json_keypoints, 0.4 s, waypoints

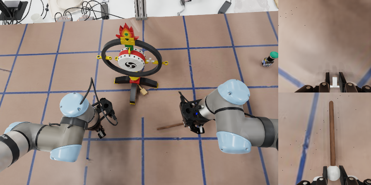R 374 -192 41, -5 27 -96, 98 18 0, 23. L 361 189 17, 0 0 -100, -81 -58 0, 19. Camera 188 -38 806, 40 6 -92, 0 -100 -7
{"right": {"points": [379.9, -224.7, 156.4, 352.5, -196.3, 41.0, 395.2, -188.4, 41.0]}, "left": {"points": [360.8, 189.6, 136.9, 344.7, 178.1, 16.9, 376.6, 200.9, 16.9]}}

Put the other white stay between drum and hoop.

{"right": {"points": [380.0, -224.7, 156.6, 364.2, -194.2, 41.2, 383.9, -190.5, 41.2]}, "left": {"points": [358.9, 189.5, 133.6, 350.4, 183.6, 13.6, 366.9, 195.4, 13.5]}}
